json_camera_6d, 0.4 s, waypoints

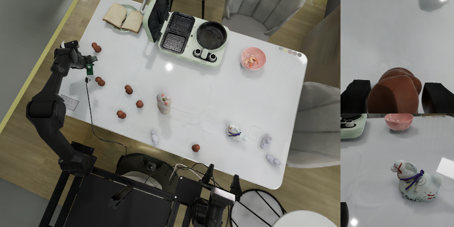R 206 231 713, 35 -80 49, 93 36 -7, 83. L -432 -247 936, -10 -10 99, 96 -26 7, 37. Camera 944, 0 -21 -98
{"right": {"position": [0.206, 0.231, 0.713], "rotation": [0.116, -0.484, -0.867, 0.931, 0.358, -0.075], "gripper": 0.083}, "left": {"position": [-0.432, -0.247, 0.936], "rotation": [-0.253, -0.960, -0.120, 0.963, -0.262, 0.067], "gripper": 0.037}}

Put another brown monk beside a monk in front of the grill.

{"right": {"position": [0.206, 0.231, 0.713], "rotation": [0.116, -0.483, -0.868, 0.931, 0.358, -0.075], "gripper": 0.084}, "left": {"position": [-0.355, -0.338, 0.942], "rotation": [-0.323, -0.913, -0.247, 0.933, -0.351, 0.075], "gripper": 0.000}}
